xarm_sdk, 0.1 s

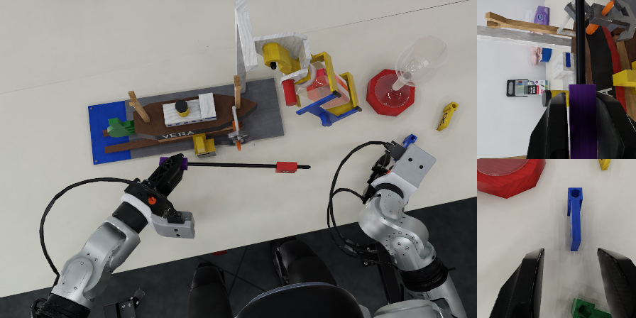R 232 -272 55, 55 -53 -65, -71 -70 -4, 34. L 288 107 150, 65 -71 -28, -36 4 -93, 15. Camera 142 39 844, 19 -4 -98, -19 -98 0
right.set_servo_cartesian([231.5, -272.1, 55.4, -176.8, -49.6, -48.0])
right.set_gripper_position(351)
left.set_servo_cartesian([288.4, 107.4, 150.1, -107.0, -13.3, -133.4])
left.set_gripper_position(155)

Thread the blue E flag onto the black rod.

right.set_servo_cartesian([230.1, -278.1, 54.3, -179.2, -49.7, -47.5])
right.set_gripper_position(362)
left.set_servo_cartesian([288.4, 107.4, 150.1, -107.0, -13.3, -133.3])
left.set_gripper_position(0)
